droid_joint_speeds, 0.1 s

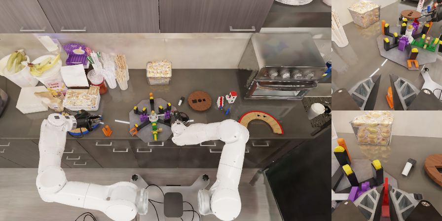R joints -160 74 134 -103 133 -25 -49, 573 -17 77, 86 11 -49, 13 -99 0, 4. L joints 118 15 -102 -71 -73 4 -65, 470 423 175, 50 -61 -62, -78 -62 -2, 14. Camera -111 26 1234, 51 1 -86, 1 -100 -1

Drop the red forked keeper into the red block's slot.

[0.08, 0.12, -0.15, 0.02, 0.17, -0.13, 0.12, 1.00, 0.00, 0.00, 0.00, 0.00, 0.00, 0.00, 0.00, 0.81]
